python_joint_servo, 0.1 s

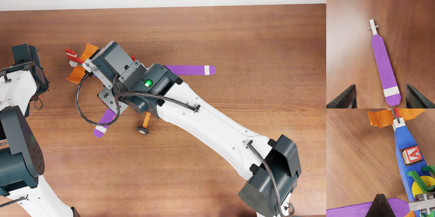R joints 49 114 108 -50 1 0, 336 139 224, 38 43 -82, 75 -66 0, 0. L joints 15 115 77 -42 -48 -73, 348 469 95, -8 75 -66, 100 7 -4, 50. Camera 24 20 904, 36 0 -93, -3 -100 -1
right.servo_j([0.858, 1.982, 1.887, -0.871, 0.013, 0.002])
right.gripper.move(0.000)
left.servo_j([0.255, 1.999, 1.342, -0.732, -0.844, -1.282])
left.gripper.move(0.050)

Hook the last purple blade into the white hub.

left.servo_j([0.292, 2.135, 1.469, -0.792, -0.899, -1.442])
